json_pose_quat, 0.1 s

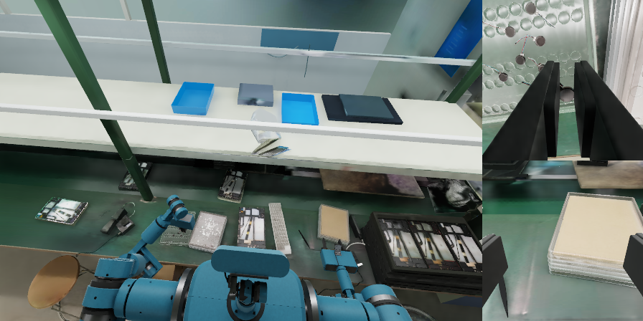R 387 -429 140, 94 -2 -34, -2 -100 2, 72. L 414 355 71, 0 0 -100, -14 -99 0, 8. Camera -111 16 1252, 67 4 -74, 8 -100 2
{"right": {"position": [0.387, -0.429, 0.140], "rotation": [0.013, 0.817, -0.001, 0.576], "gripper": 0.072}, "left": {"position": [0.414, 0.355, 0.071], "rotation": [0.001, 0.997, -0.071, -0.002], "gripper": 0.008}}

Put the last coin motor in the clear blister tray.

{"right": {"rotation": [0.013, 0.817, 0.000, 0.576]}, "left": {"position": [0.431, 0.404, 0.048], "rotation": [-0.003, 0.998, -0.067, -0.001], "gripper": 0.001}}
